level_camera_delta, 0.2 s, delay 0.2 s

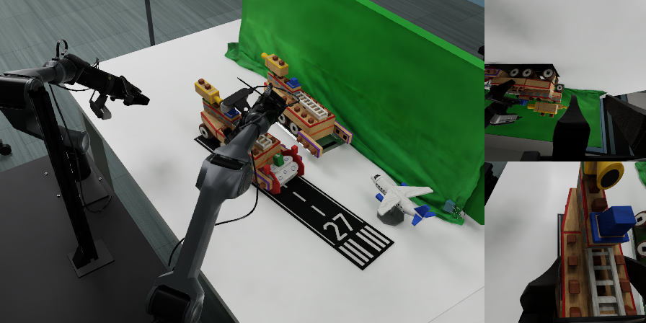R -1 906 1118, -33 81 48, 75 -8 66, 95. L -293 859 1227, 69 63 36, -53 10 84, 52. Camera 994, 0 67 74, 100 0 0

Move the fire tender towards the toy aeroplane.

R499503499498500500504 L500500500500500500501
